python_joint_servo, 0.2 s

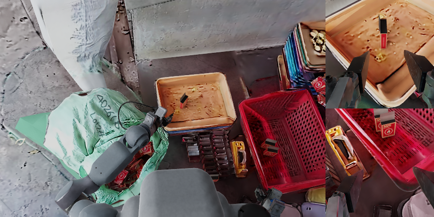R joints -149 56 50 127 57 7 25, 146 -462 245, 63 -33 -70, -47 -88 0, 67. L joints 39 -57 16 -105 -45 42 -11, 544 -18 322, 63 -51 -59, -62 -78 0, 45. Camera -1 24 1517, 43 -1 -90, -6 -100 -2
right.servo_j([-2.592, 0.969, 0.872, 2.219, 0.992, 0.125, 0.440])
right.gripper.move(0.067)
left.servo_j([0.688, -1.001, 0.275, -1.831, -0.790, 0.734, -0.198])
left.gripper.move(0.045)

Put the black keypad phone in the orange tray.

right.servo_j([-2.638, 1.041, 0.775, 2.262, 0.941, 0.122, 0.477])
left.gripper.move(0.046)
